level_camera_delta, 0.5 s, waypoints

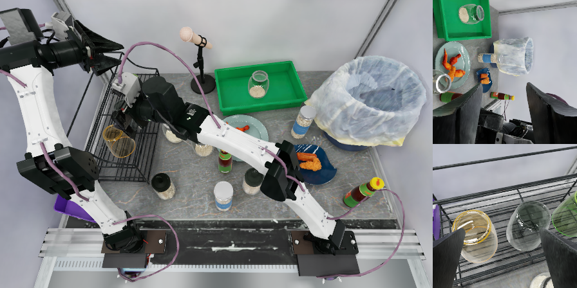R -287 564 433, -93 18 33, 32 -5 95, 87. L -282 440 539, 69 30 66, 39 -92 1, 48. Camera 860, -2 87 50, 100 3 0

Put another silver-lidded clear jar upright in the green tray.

R558539562486524486501 L500500500500500500499
